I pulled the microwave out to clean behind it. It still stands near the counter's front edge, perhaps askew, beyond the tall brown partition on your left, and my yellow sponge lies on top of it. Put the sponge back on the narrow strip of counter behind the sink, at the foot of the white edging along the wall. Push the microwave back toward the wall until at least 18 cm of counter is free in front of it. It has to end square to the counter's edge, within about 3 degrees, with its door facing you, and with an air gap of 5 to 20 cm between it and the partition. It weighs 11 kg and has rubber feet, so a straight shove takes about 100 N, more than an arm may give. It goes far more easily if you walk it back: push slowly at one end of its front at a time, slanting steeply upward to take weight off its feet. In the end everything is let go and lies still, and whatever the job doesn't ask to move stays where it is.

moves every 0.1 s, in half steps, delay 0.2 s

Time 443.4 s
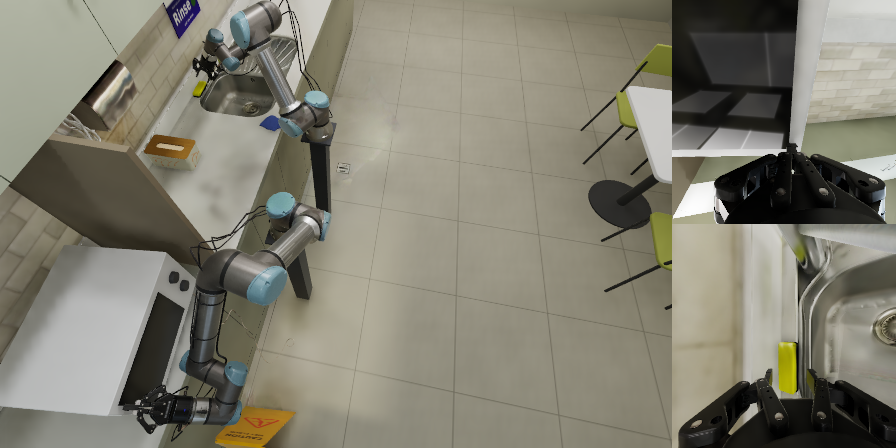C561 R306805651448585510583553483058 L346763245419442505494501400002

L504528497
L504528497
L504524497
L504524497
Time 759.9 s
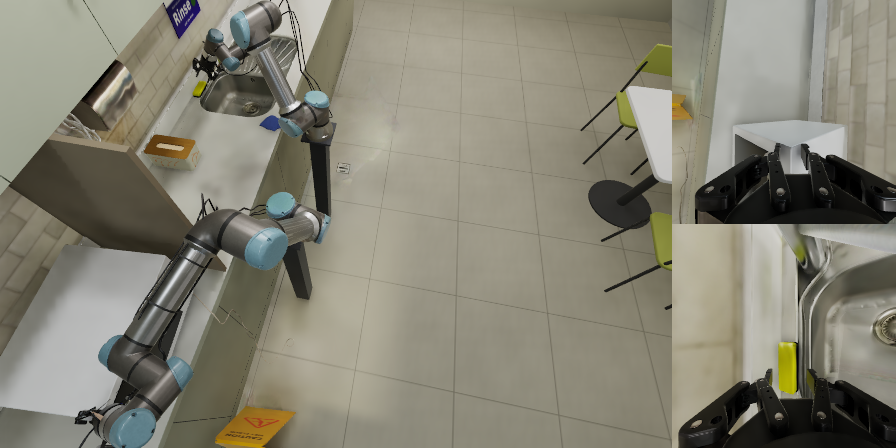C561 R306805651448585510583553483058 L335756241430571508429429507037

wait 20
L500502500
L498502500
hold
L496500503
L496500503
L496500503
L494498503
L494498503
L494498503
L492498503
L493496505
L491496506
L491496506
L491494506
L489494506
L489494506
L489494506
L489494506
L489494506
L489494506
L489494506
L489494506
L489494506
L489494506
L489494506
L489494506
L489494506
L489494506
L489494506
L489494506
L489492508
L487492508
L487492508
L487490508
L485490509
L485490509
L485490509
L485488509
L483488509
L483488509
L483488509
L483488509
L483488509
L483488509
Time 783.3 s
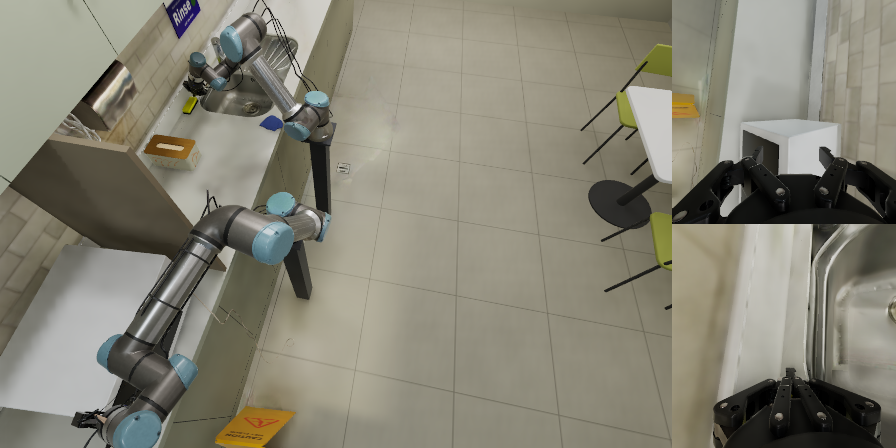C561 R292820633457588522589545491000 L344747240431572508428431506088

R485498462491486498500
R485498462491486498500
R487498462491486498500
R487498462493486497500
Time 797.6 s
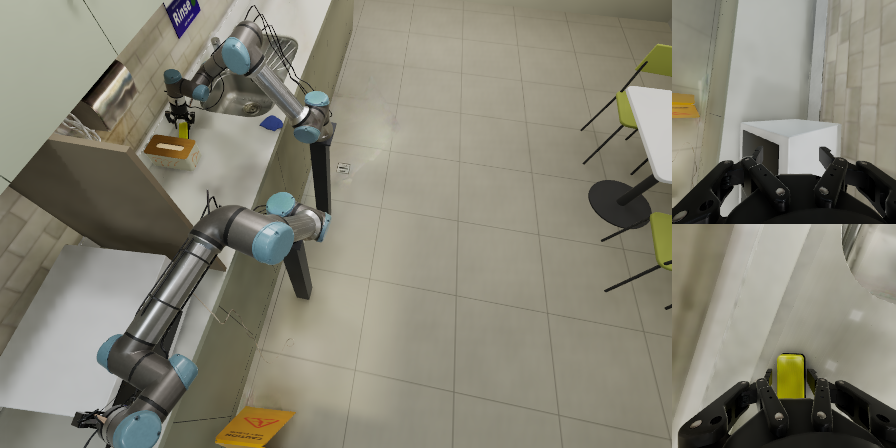C561 R290821571477597495595523519051 L344747240431572508428431506088

R500502500500500500465
R500500500500500500465
R500500500500500500465
hold
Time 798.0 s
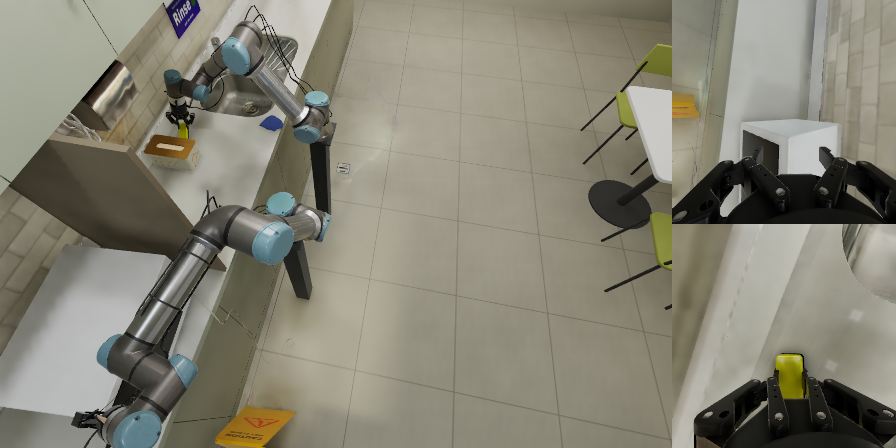C561 R290821571477597495595523519035 L344747240431572508428431506088

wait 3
R502490500
R504480501
R508470501
R509462502
R511458502
R511458502
R511458504
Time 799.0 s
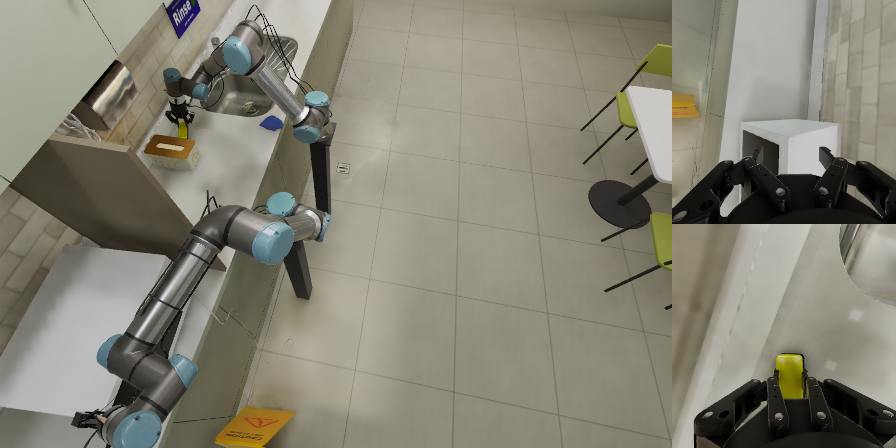C561 R291819571477597495595523519035 L344747240431572508428431506088

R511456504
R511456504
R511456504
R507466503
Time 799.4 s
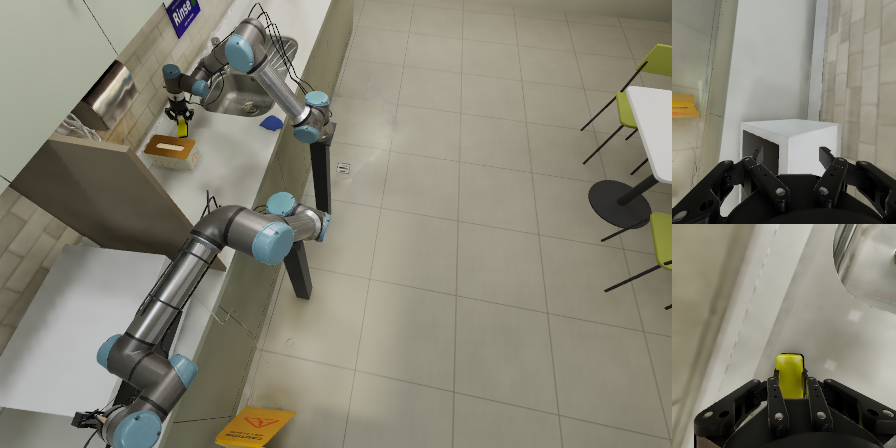C561 R292814571477597495595523519035 L344747240431572508428431506088

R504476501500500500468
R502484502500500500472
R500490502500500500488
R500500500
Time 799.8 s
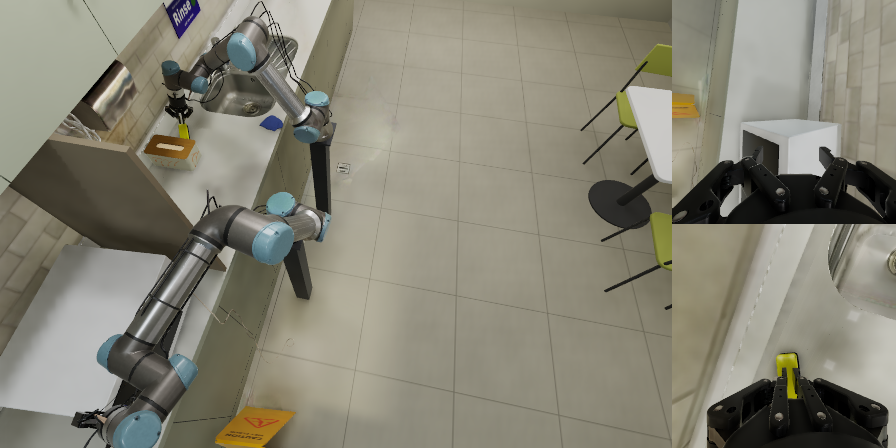C561 R293810572478597495595523519012 L344747240431572508428431506088

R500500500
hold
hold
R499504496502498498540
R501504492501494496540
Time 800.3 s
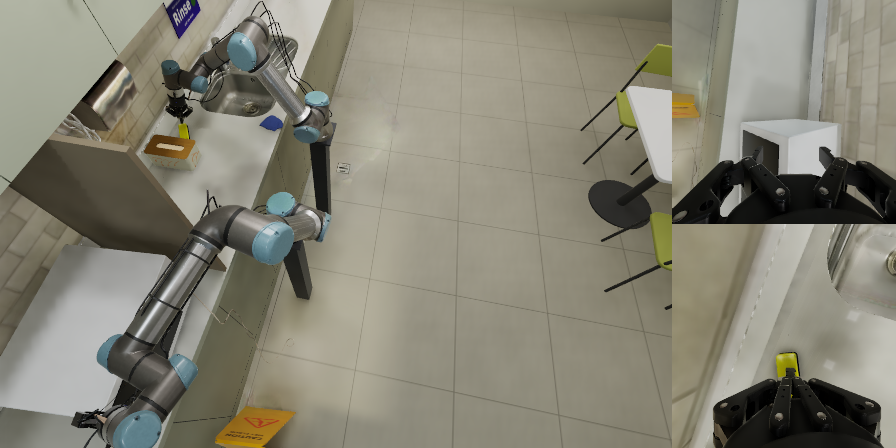C561 R293810571478597495595523519000 L344747240431572508428431506088

R500506490501492494540
R497506486502490491540
R499508486502490491540
R498508488502492491540
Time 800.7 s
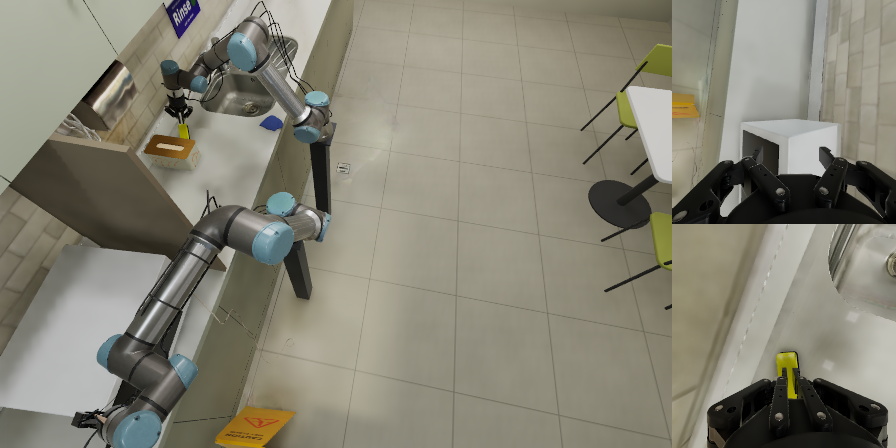C561 R293810571479598495595522521020 L344747240431572508428431506088

R498508490501492494530
R498508490501494494530
R498508490501494494522
R500508490501494494508
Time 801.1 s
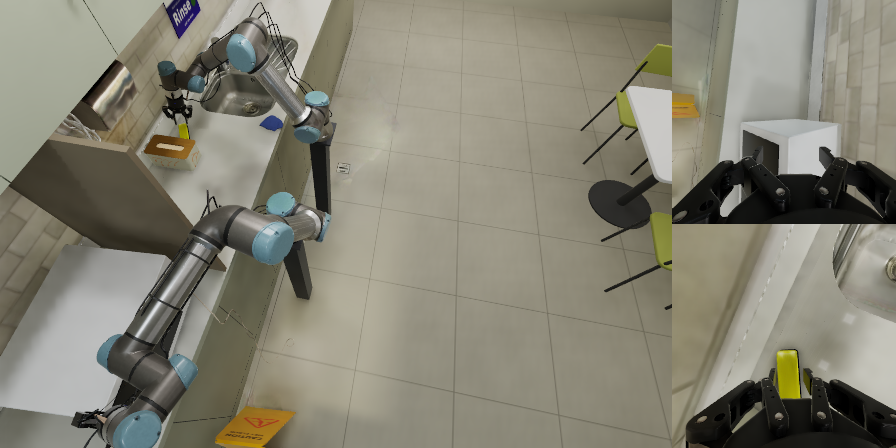C561 R293810570482598496595518525055 L344747240431572508428431506088

R501508492501494494500
R501506492501494496500
R501506492501494496500
R499506492501494496500
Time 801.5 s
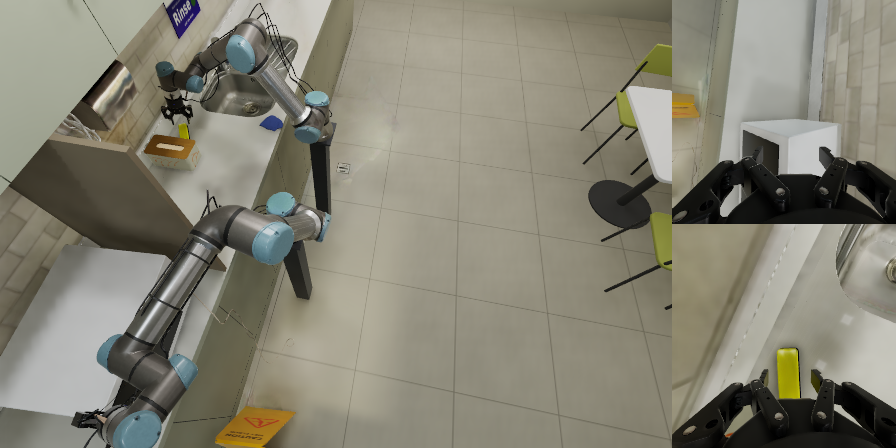C561 R293811569484599495595516527070 L344747240431572508428431506088

R499506492501494494500
R498508490501494494500
R498508490501494494500
R499508492501494496500
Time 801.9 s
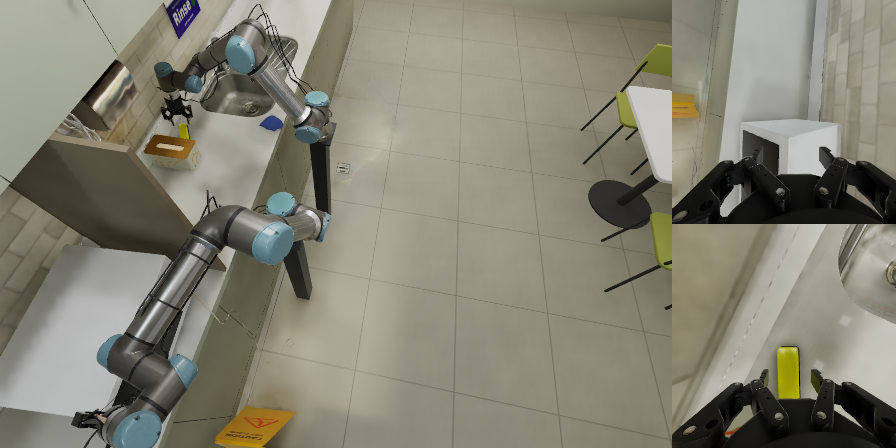C561 R293811568486599496595514529070 L344747240431572508428431506088

R499506494
R499506496
R500504498
R500504498
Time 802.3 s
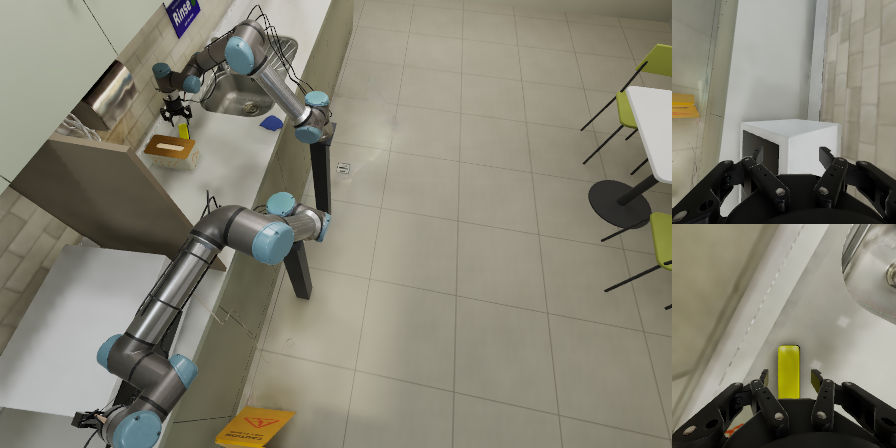C561 R293811567488599496594513531070 L344747240431572508428431506088

hold
hold
hold
hold
hold
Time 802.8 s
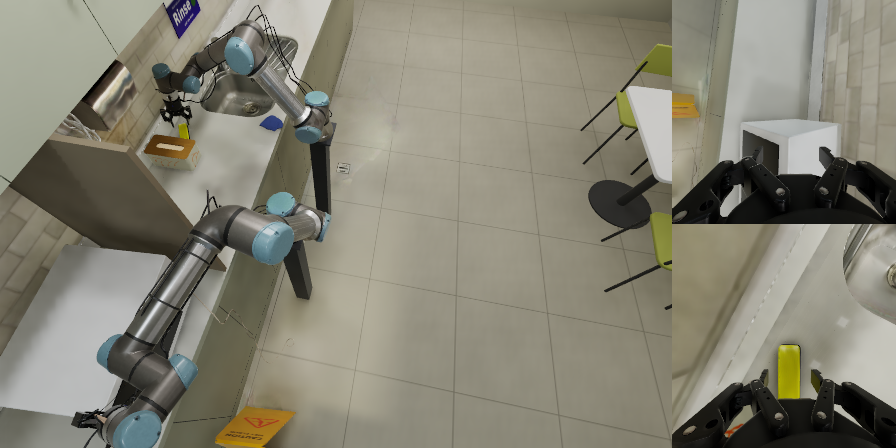C561 R293812567489599496594512532070 L344747240431572508428431506088

hold
R500508500500500500494
R498516500500500500494
R498520500500500500494
R498524500
R498526498
R500526498
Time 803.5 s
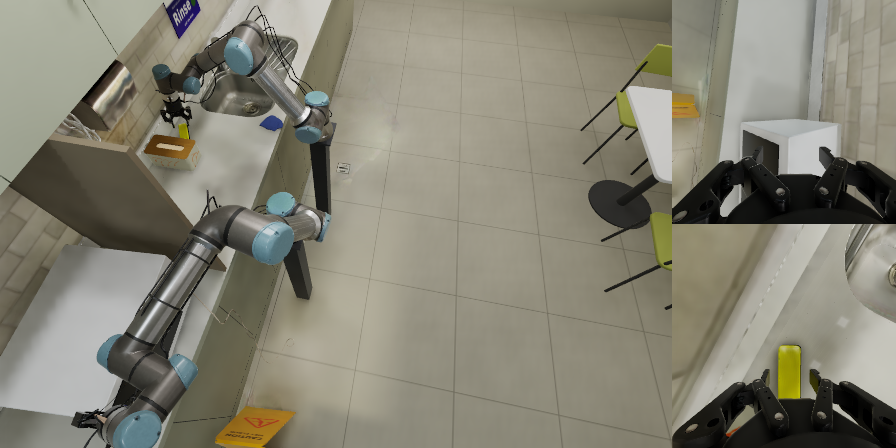C561 R292813567489599496594512532065 L344747240431572508428431506088

R500524498
R500522500
R500520500
R500520500
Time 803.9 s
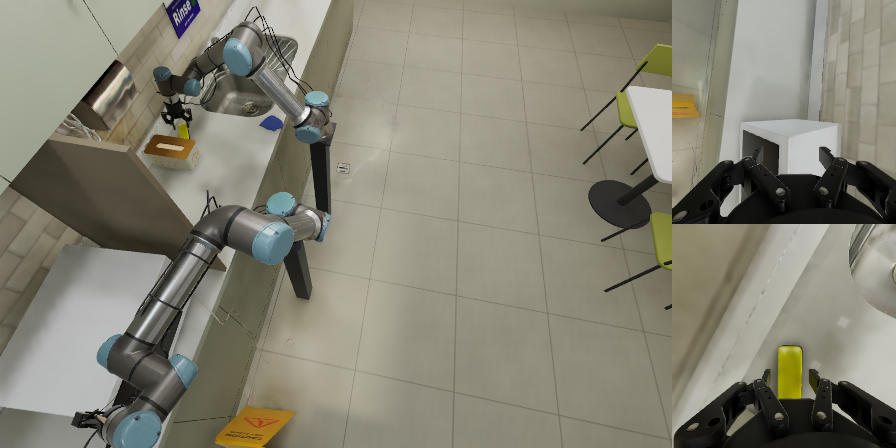C561 R292816567489599496594512532064 L344747240431572508428431506088

R500516500
R500516500
R500514500
R500514500
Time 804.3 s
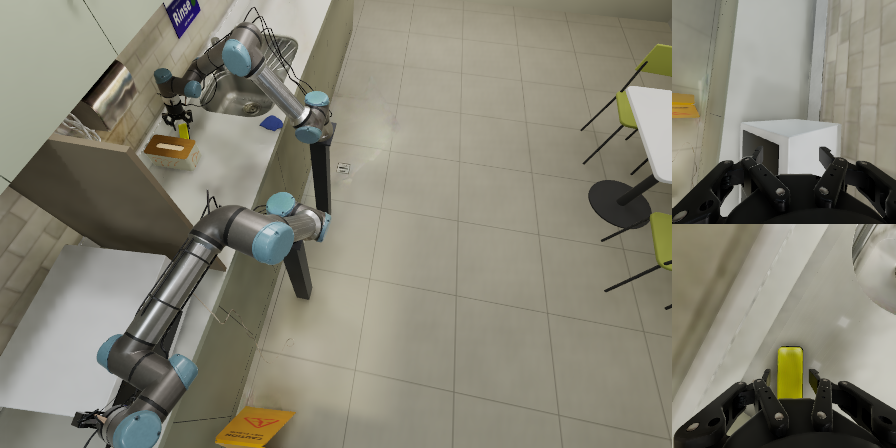C561 R292818567489599496594512532064 L344747240431572508428431506088

R500512500
R502512498
R502510498
R502510498
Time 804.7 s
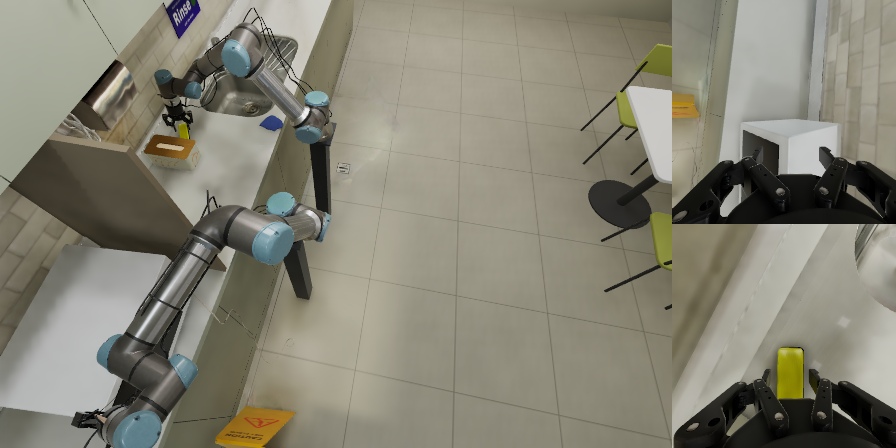C561 R292819567489599496594512532064 L344747240431572508428431506088

R500510500
R500510500
R500510500
R500510500
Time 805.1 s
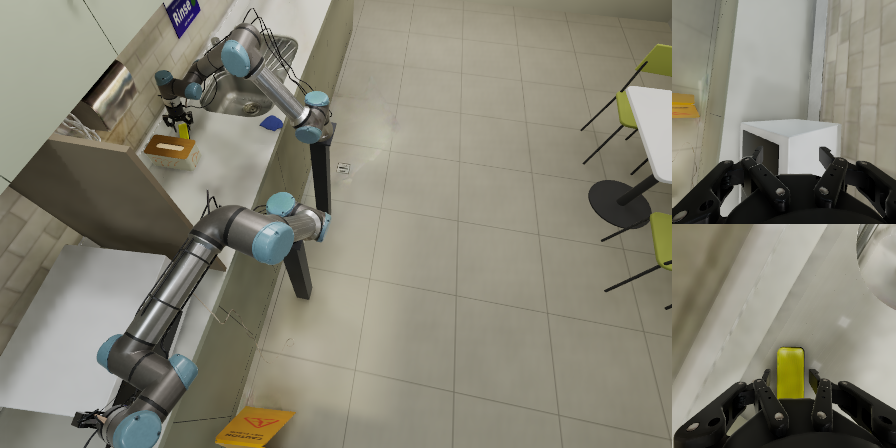C561 R291820566489599496594512532064 L344747240431572508428431506088

R500508500
R500508500
R500508500
R500510500
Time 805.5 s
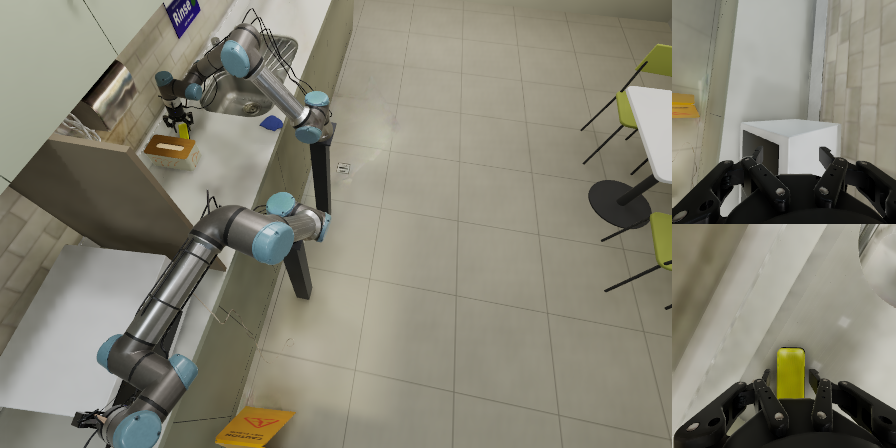C561 R291821566489599496594512532064 L344747240431572508428431506088

R502510500
R502508500
R502506500
R502504500
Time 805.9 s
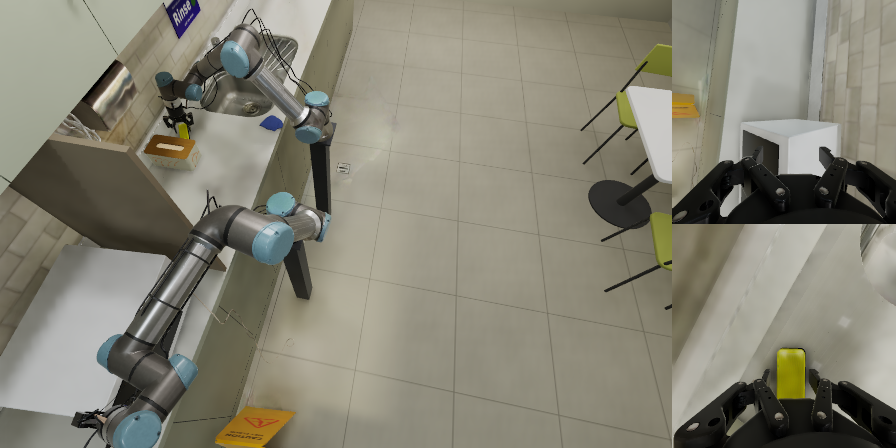C561 R291822566489599496594512532064 L344747240431572508428431506088

hold
R502502500500500500460
R502500500500500500460
R500500500500500500460
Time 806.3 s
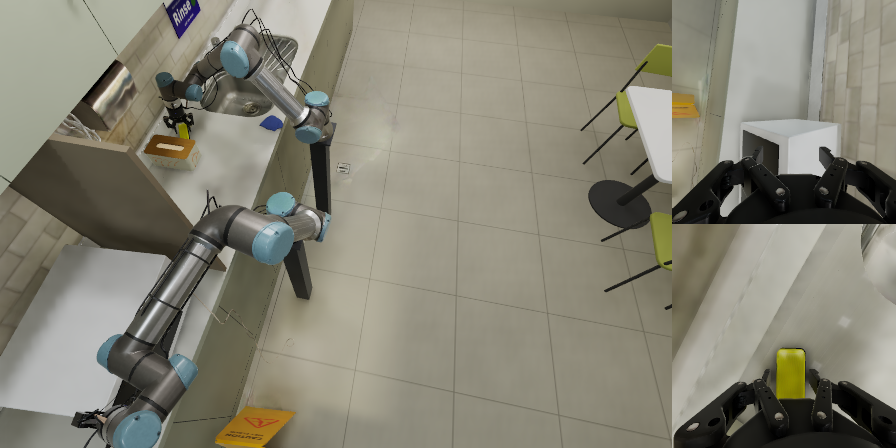C561 R291823566489599496594512532064 L344747240431572508428431506088

hold
R500498500500500500460
R504494499500500498463
R504488499500500498465
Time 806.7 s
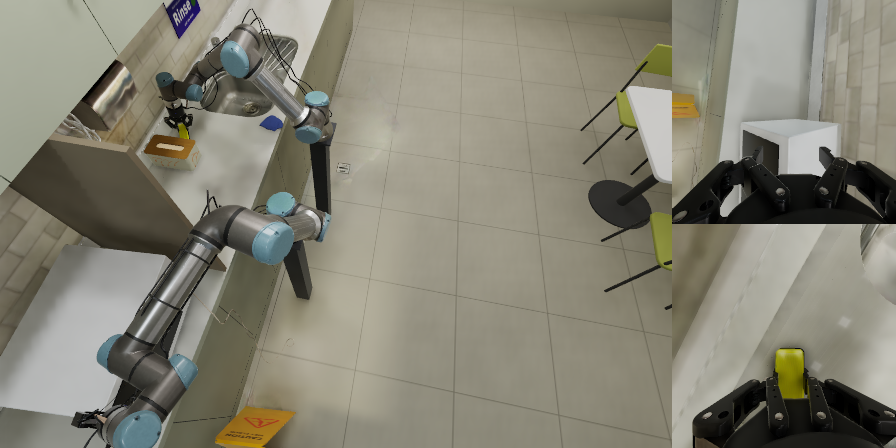C561 R291822567488599496594512532038 L344747240431572508428431506088

R504488499500500500465
R500488500500500500465
R498490500
R500492500
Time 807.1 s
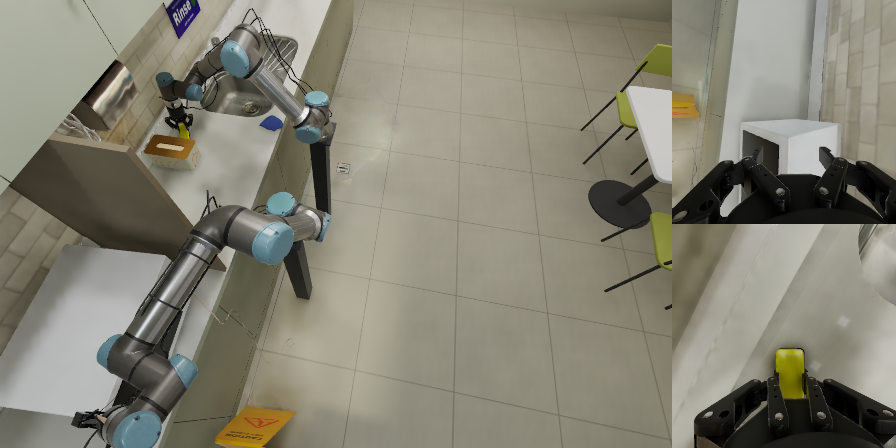C561 R292822566489599496594512532035 L344747240431572508428431506088

R500494500
R498494500
R498494500
R500496500
hold
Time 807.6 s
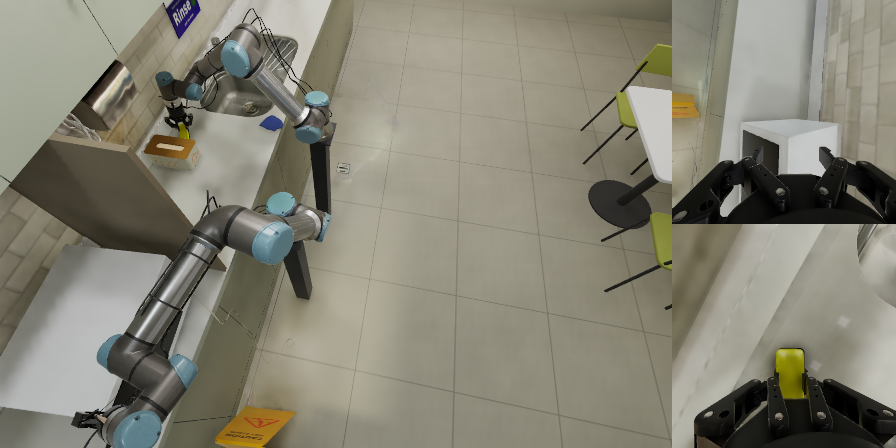C561 R292822566489599496594512532035 L344747240431572508428431506088

hold
hold
hold
hold
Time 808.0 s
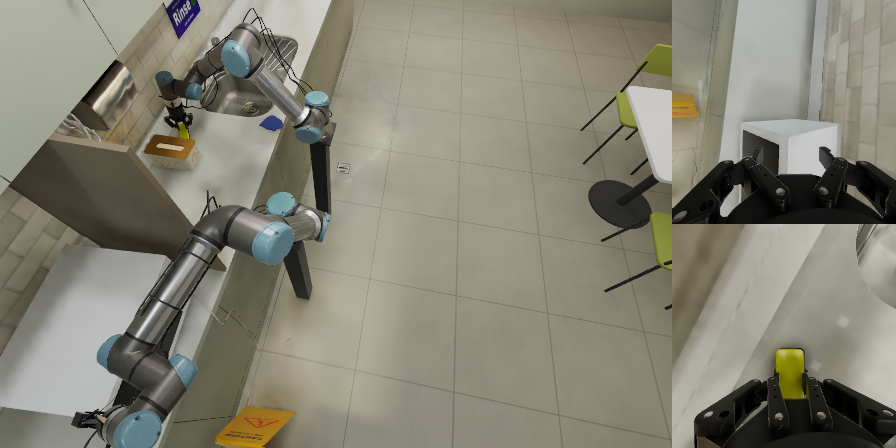C561 R292821566489599496594512532035 L344747240431572508428431506088

R500496500
R500492500
R500486502
R502480502
R502472502
R504468501
R507462503
R511460502
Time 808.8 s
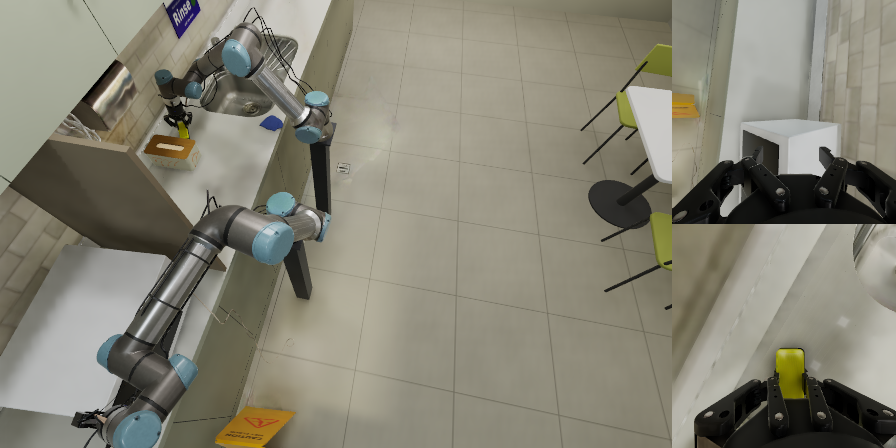C561 R292819566489599496594512532035 L344747240431572508428431506088

R514460501
R516460501
R520462500
R524464500
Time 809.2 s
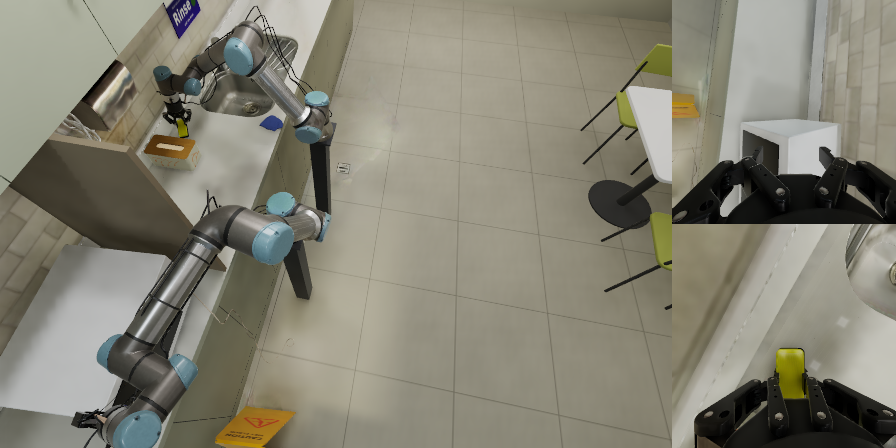C561 R293814566489599496594512532035 L344747240431572508428431506088

R524464500
R526462499
R524462500
R524462500
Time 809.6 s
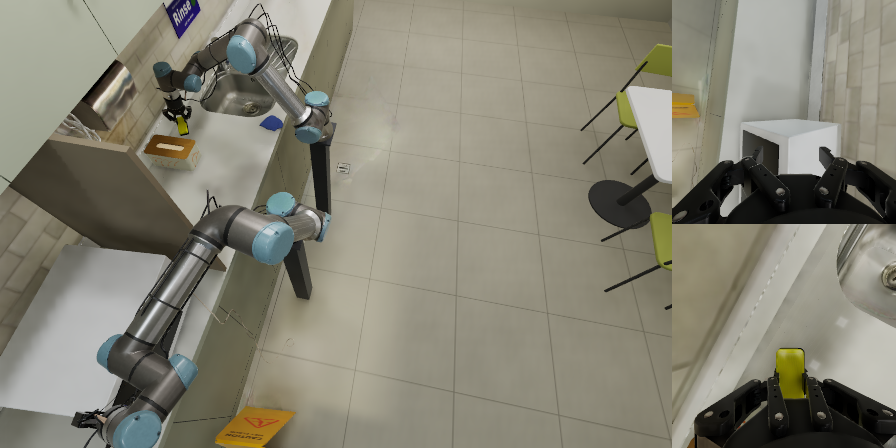C561 R295809566489599496594512532034 L344747240431572508428431506088

R520472500
R514482499
R510492500
R506498501
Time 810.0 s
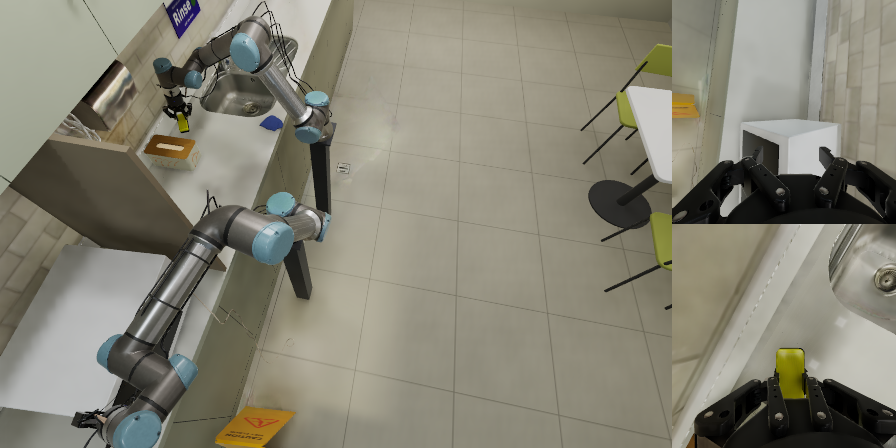C561 R298804566489599496594512532034 L344747240431572508428431506088

R504502501
R504502501
R502502502
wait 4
R528480473500504498490
R591436418495510497490
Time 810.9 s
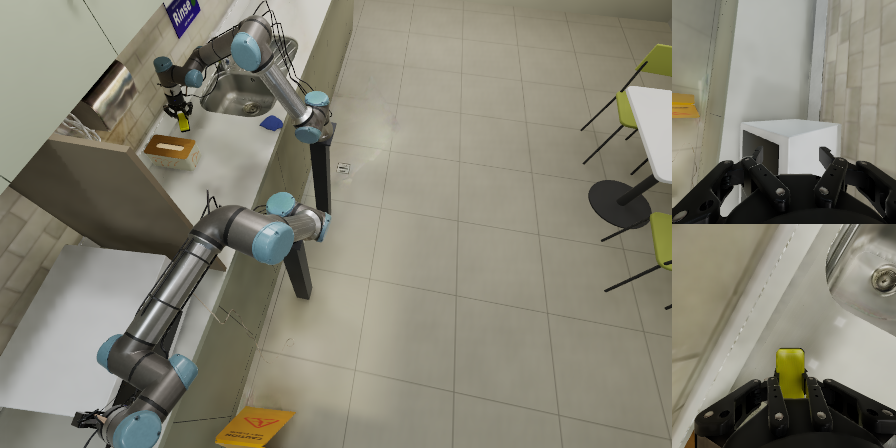C561 R299803566489599496594512532034 L344747240431572508428431506088

R659398369493516493490
R647406380493514495490
R648416387495512495490
R602446424497508496490
R567466453497504496490
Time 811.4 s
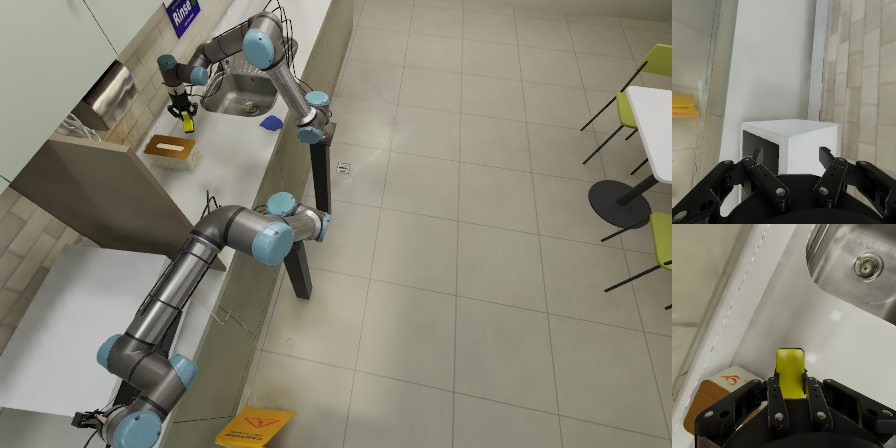C561 R312794555491599494596511527034 L344747240431572508428431506088

R538482473
R518490487
R509496492
R503498495
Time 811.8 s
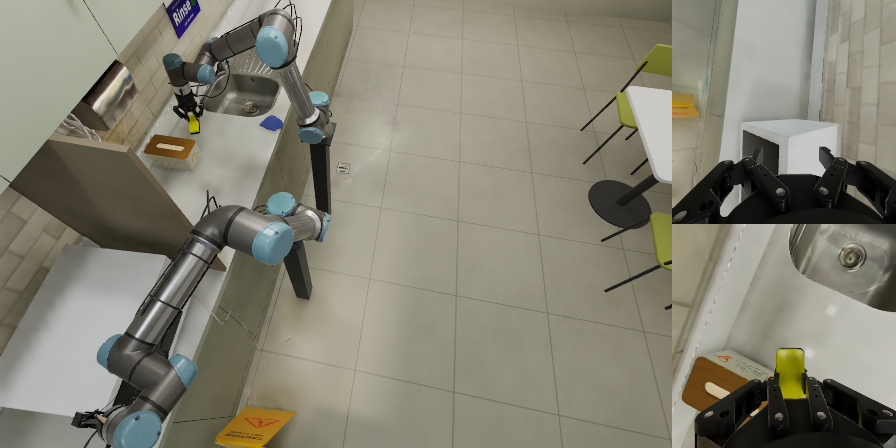C561 R322789548492599493596510525034 L344747240431572508428431506088

hold
hold
hold
R503494485
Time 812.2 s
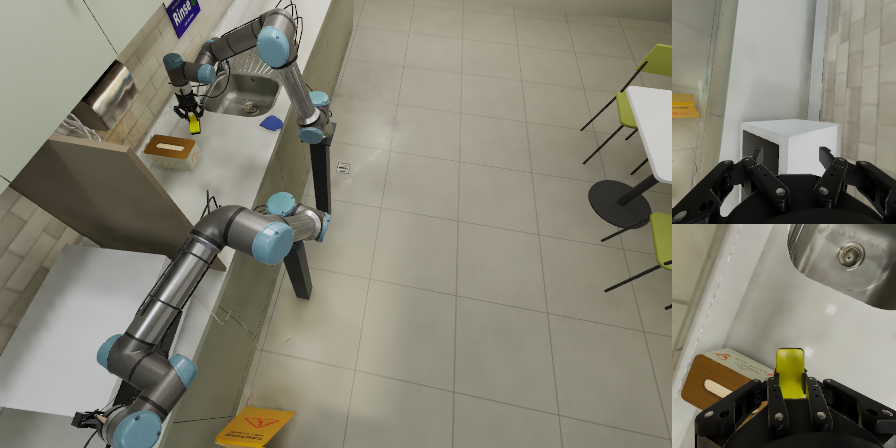C561 R323789547492599493596509525034 L344747240431572508428431506088

R519480446502504498490
R545458388503508495490
R578432327504510491490
R612410278506514491490
R598422315504512491490
R623414305507512493490
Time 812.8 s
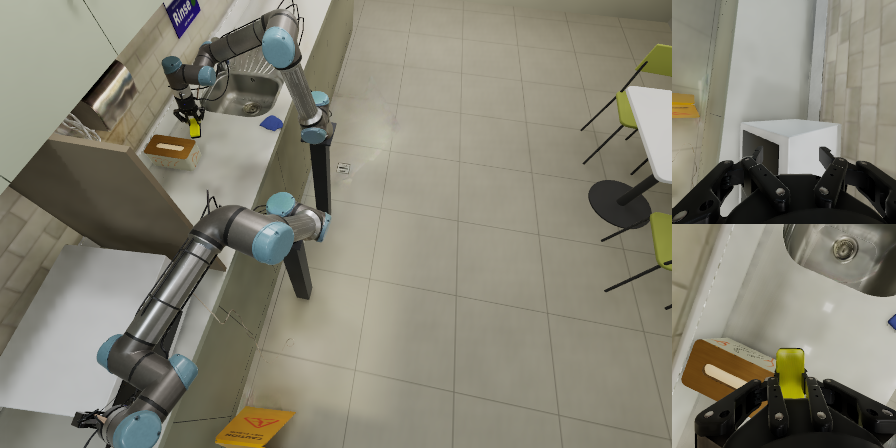C561 R328785535494600494597507522034 L344747240431572508428431506088

R643410305507514493490
R619428348505510495490
R631424352507510495490
R627432371508510497490
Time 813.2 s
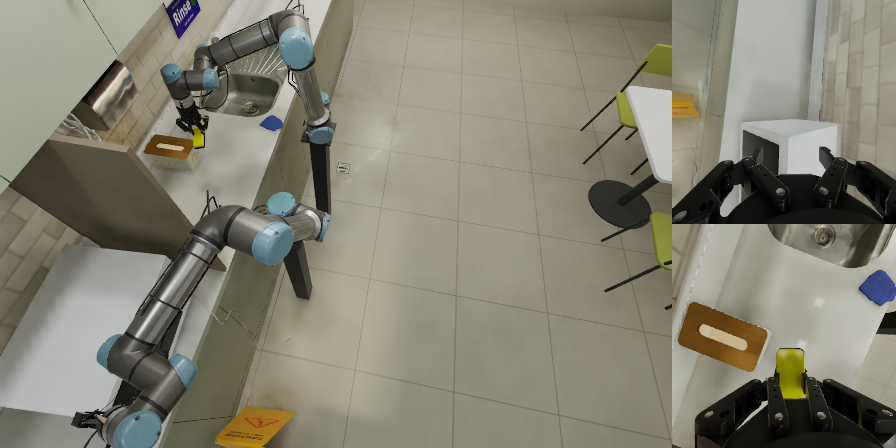C561 R343775511498600496598503517034 L344747240431572508428431506088

R609442397506508497490
R578458429504506497490
R547472457
R525484479
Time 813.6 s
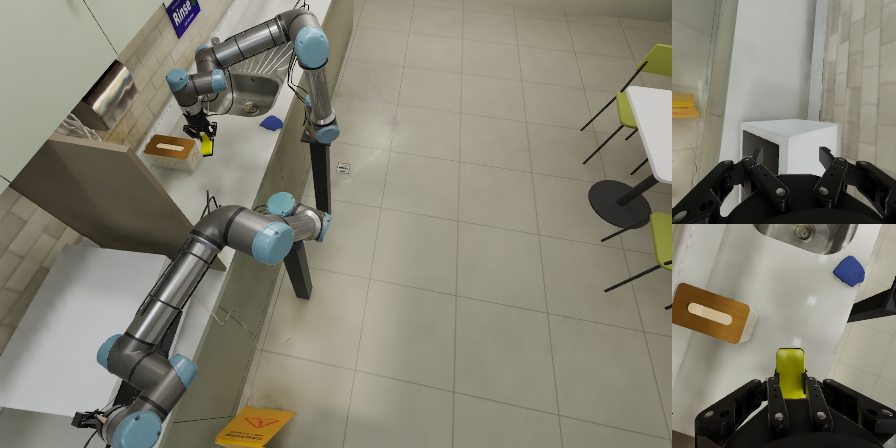C561 R358767494500600499599500513034 L344747240431572508428431506088

R510490490
R503494495
hold
hold
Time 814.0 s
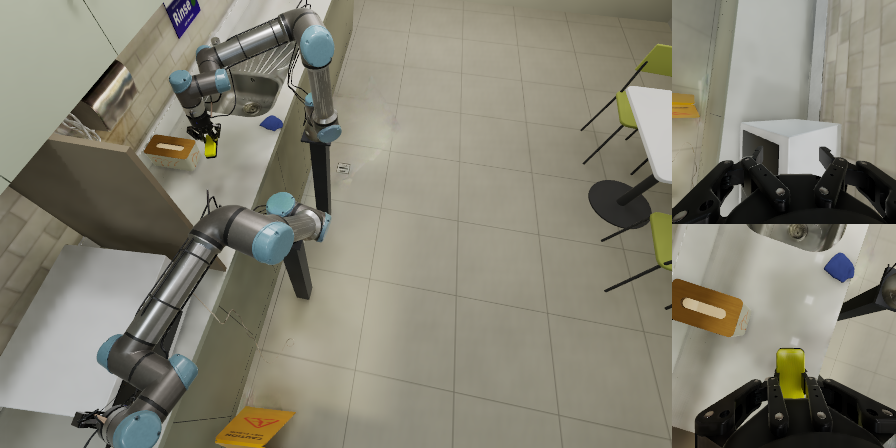C561 R362764491501600500599499512034 L344747240431572508428431506088

hold
hold
hold
L501496508
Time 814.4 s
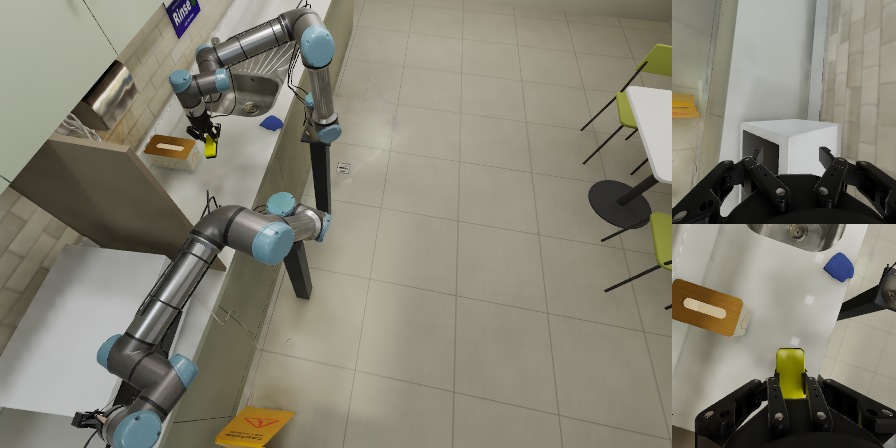C561 R362764490501600500599499512034 L344747240431572508428431506088

L508484531506496497500
L516468566513494492500
L529448613520488486500
L546436660529484480500
L565428710536480475500
L587428752541476470500
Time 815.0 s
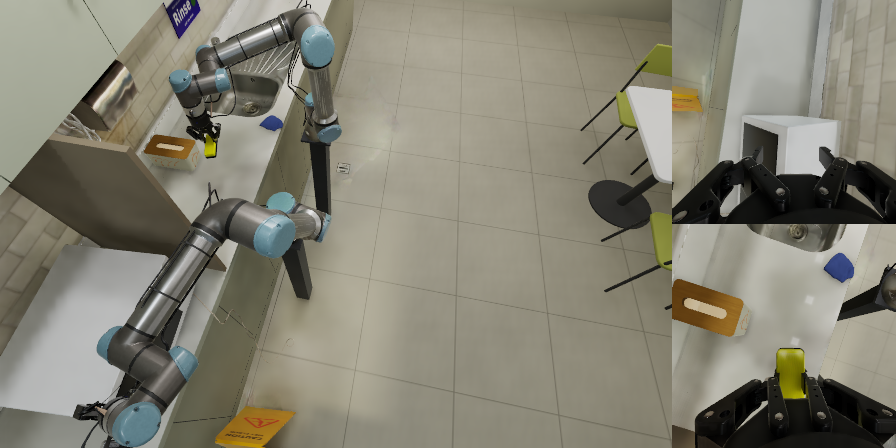C561 R362764490501600500599499512034 L346744246433573509426432501088

L574446706534480475500
L592454733535478471500
L613468760537474467500
L594478713529480472500
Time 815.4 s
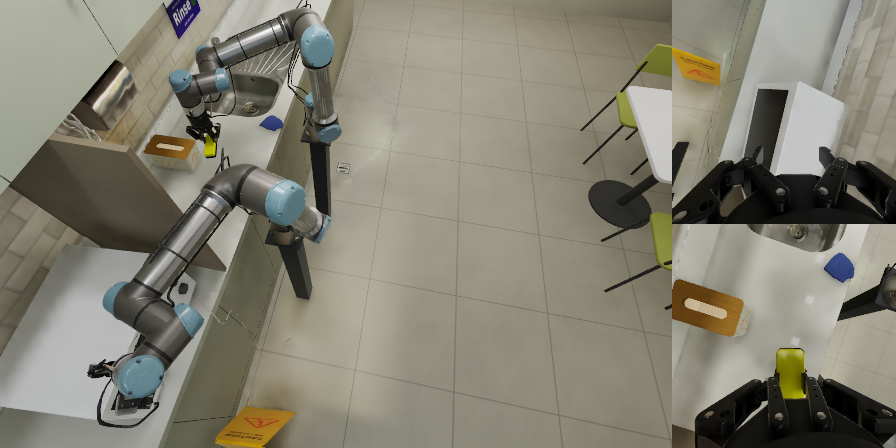C561 R362764490500600500599500512034 L354735272440578515420442484088

L616492745533476468500
L637510768536474463500
L613514715529480470500
L635530739530476466500
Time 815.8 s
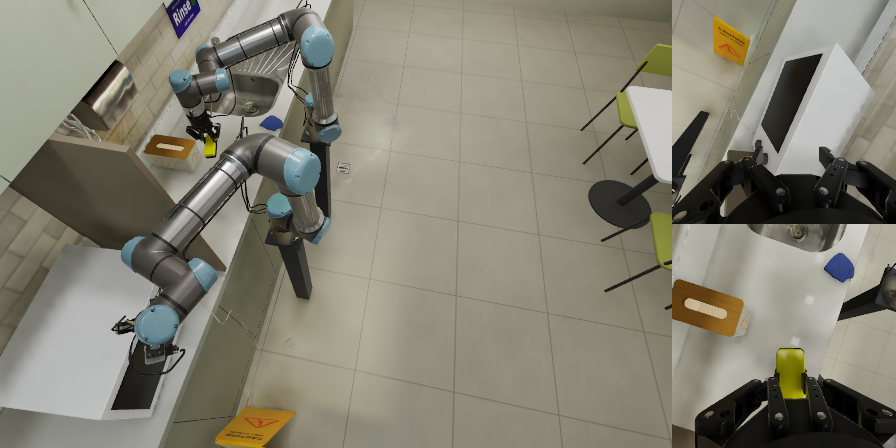C561 R362764490500600500599500512034 L366732300448583521416455469088

L601528673522484476500
L622544697523480471500
L637560713524478467500
L613552672519482472500
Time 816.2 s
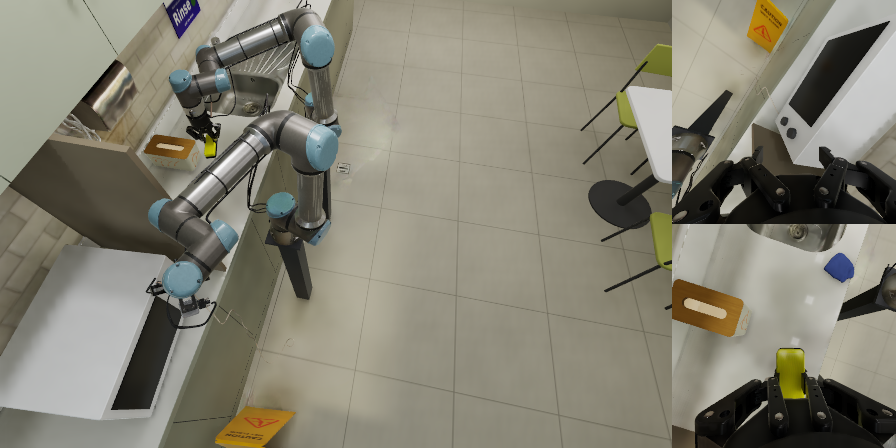C561 R362764490501600500599499512034 L381734327457586528414471457088

L625566680521482470500
L625574672519482468500
L624580666519482468500
L612576646515484473500
